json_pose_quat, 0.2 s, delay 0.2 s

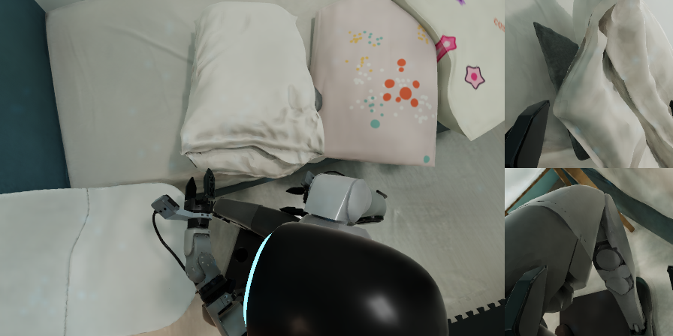R 36 -194 475, 90 13 -42, -11 -87 -49, 78. L 278 -155 659, 30 -95 -6, -63 -24 74, 78. Camera 105 -31 1261, 8 -29 -95, -96 -27 0
{"right": {"position": [0.036, -0.194, 0.475], "rotation": [0.187, -0.824, 0.180, -0.504], "gripper": 0.078}, "left": {"position": [0.278, -0.155, 0.659], "rotation": [0.596, 0.711, -0.155, 0.340], "gripper": 0.078}}

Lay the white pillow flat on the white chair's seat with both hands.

{"right": {"rotation": [0.187, -0.824, 0.181, -0.504]}, "left": {"position": [0.277, -0.161, 0.666], "rotation": [0.601, 0.704, -0.161, 0.342]}}
